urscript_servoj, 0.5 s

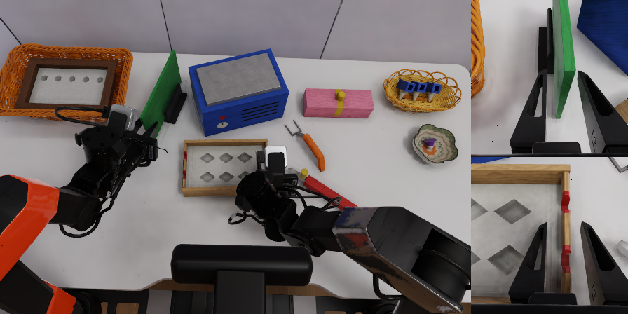R joints 55 112 -46 -21 -41 34, 321 -63 35, 84 7 -54, 8 -100 0, 28. L joints -22 100 -25 -55 6 -3, 389 199 82, 88 -24 -40, -26 -97 2, 26. Camera 18 8 744, 41 0 -91, 4 -100 2
servoj([0.9669, 1.9467, -0.7973, -0.3750, -0.7226, 0.5847]) # right
rq_move(178) # right
servoj([-0.3879, 1.7404, -0.4391, -0.9576, 0.0982, -0.0446]) # left
rq_move(184) # left

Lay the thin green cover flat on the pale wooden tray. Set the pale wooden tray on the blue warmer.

servoj([0.9623, 1.9484, -0.7954, -0.3818, -0.7193, 0.5847]) # right
rq_move(189) # right
servoj([-0.3852, 1.7434, -0.4422, -0.9654, 0.0975, -0.0414]) # left
rq_move(255) # left
